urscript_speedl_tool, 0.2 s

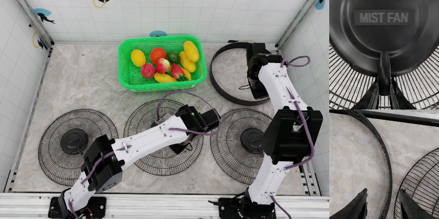R 391 751 425, 47 88 10, 14 3 -99, 35. L 46 766 225, -14 98 12, 70 1 71, 12. Camera 857, 0 91 42, 100 0 0

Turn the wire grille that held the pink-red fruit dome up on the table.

speedl(in_tool([0.004, 0.001, -0.004, 0.00, 0.00, -0.02]), a=5) # right
rq_move(156) # right
speedl(in_tool([0.004, -0.003, 0.005, 0.01, 0.02, 0.01]), a=5) # left
rq_move(255) # left
